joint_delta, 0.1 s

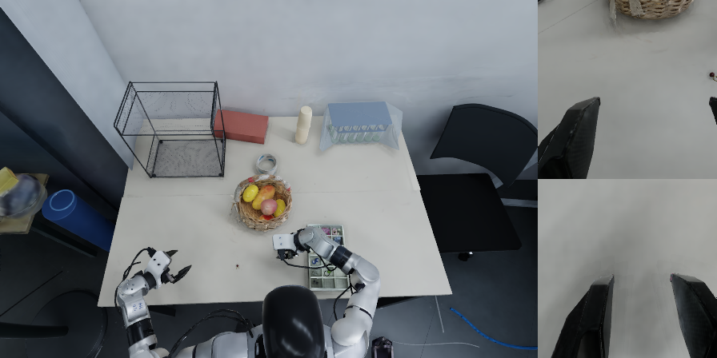R joints -71 -43 62 8 34 30 53, 283 1 49, -6 64 -77, 100 7 -2, 33. L joints 12 75 30 13 -48 12 -71, 249 304 144, 61 -61 -50, -70 -71 1, 63. Camera 23 56 1056, 48 -3 -88, -4 -100 1

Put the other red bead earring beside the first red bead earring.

R526557477468530531416501 L500500500500500500500501
